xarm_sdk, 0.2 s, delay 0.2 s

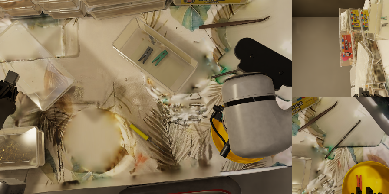R 204 -143 66, 2 -7 -100, -61 -79 4, 16. L 331 247 140, 88 -48 -3, -3 1 -100, 2. Camera 146 -45 856, 16 8 -98, -11 -99 -10
right.set_servo_cartesian([204.0, -142.7, 65.9, 177.8, -3.5, -37.7])
right.set_gripper_position(218)
left.set_servo_cartesian([330.6, 246.6, 139.7, -91.7, 0.0, -118.8])
left.set_gripper_position(23)

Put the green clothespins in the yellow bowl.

right.set_servo_cartesian([238.4, -116.6, 84.9, 178.2, -4.9, -40.8])
right.set_gripper_position(226)
left.set_servo_cartesian([330.6, 246.6, 139.6, -91.6, 0.0, -118.8])
left.set_gripper_position(0)
